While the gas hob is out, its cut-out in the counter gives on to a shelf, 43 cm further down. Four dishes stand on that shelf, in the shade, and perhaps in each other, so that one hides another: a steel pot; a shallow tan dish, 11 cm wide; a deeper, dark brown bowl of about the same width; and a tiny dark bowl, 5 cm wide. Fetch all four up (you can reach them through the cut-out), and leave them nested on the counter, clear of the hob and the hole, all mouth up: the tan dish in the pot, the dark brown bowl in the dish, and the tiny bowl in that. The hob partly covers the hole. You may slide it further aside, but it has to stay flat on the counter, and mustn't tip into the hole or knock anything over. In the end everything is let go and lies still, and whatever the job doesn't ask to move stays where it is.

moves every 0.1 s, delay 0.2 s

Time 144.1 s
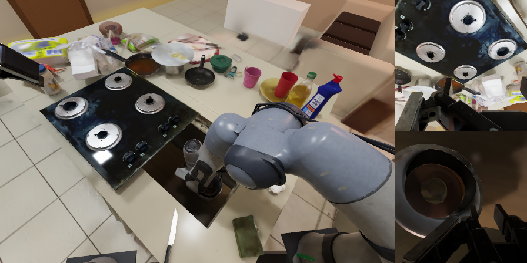C555 R512742340509600503414507551028e542579296 L416561317493586551401498490088e446524168

R500498499
R500498500
hold
hold
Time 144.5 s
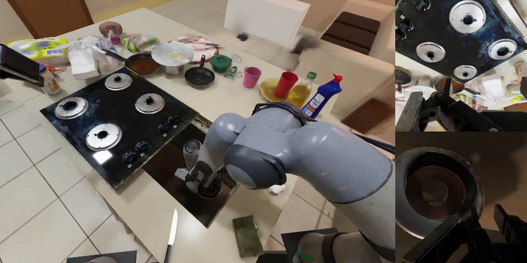C555 R512742339509600502414507551028e542579296 L416561317493586551401498490088e446524168

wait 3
R501511501
R501522502
R502534503
R501545504
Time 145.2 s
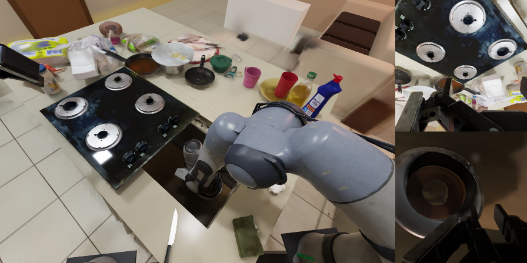C555 R512742339509600502414507551028e542579296 L416561317493586551401498490088e446524168

R499548506
R497546506
R496541506
R495536506
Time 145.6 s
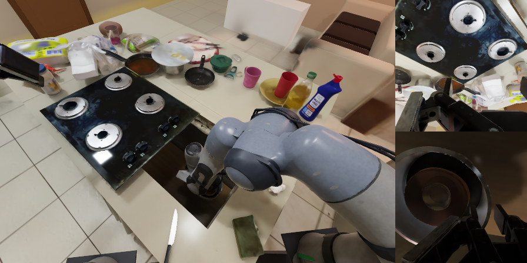C555 R514749339510600501415508551028e543585297 L416561317493586551401498490088e446524168

R494527506
R494520505
R495515505
R496512504
